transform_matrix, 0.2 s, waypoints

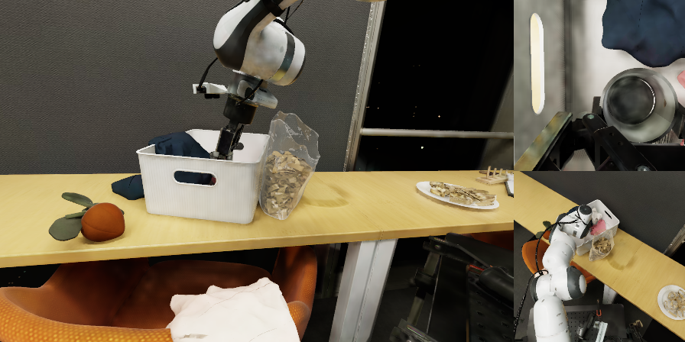R 824 5 110, 22 16 -96, 58 -82 0, 63. Camera 346 421 292, 62 -72 -31, -74 -67 6
matrix: 0.784 0.579 0.224 0.824 0.555 -0.815 0.164 0.005 0.278 -0.004 -0.961 0.110; gripper: 0.063

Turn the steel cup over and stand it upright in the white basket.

matrix: 0.784 0.578 0.227 0.824 0.554 -0.816 0.164 0.005 0.280 -0.002 -0.960 0.080; gripper: 0.023
